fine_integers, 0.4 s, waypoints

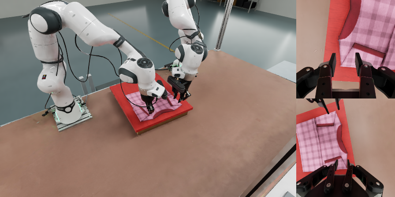R 361 -128 159, -9 15 -98, 95 -30 -13, 38. L 385 71 163, -13 -13 -98, -99 -7 14, 37. Camera 962 -546 878, -63 43 -65, 56 83 0
36095,-12764,15898,-23975,-17441,-244,3753,38451,7145,16304,21744,-20042,-70,3749

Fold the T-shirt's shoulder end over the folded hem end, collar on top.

36324,-12480,15921,-23986,-17450,-241,3761,38660,7026,16146,21776,-20094,-119,3800
